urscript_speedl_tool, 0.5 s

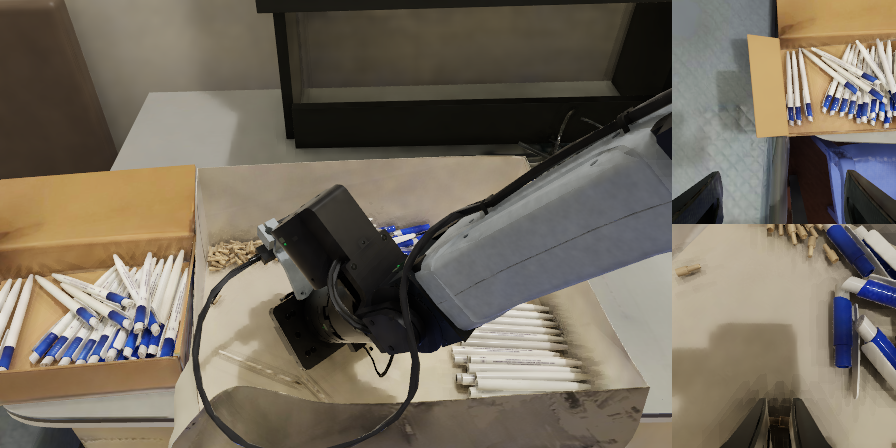R -54 483 389, -42 72 54, 78 -1 63, 13. L -402 193 288, -1 89 46, 100 -1 4, 62. Camera 492, -2 67 74, 100 3 0

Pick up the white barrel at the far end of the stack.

speedl(in_tool([-0.011, 0.001, 0.011, 0.00, 0.00, 0.00]), a=5) # right
rq_move(186) # right
speedl(in_tool([0.044, 0.106, 0.071, -0.23, -0.16, 0.73]), a=5) # left
rq_move(100) # left
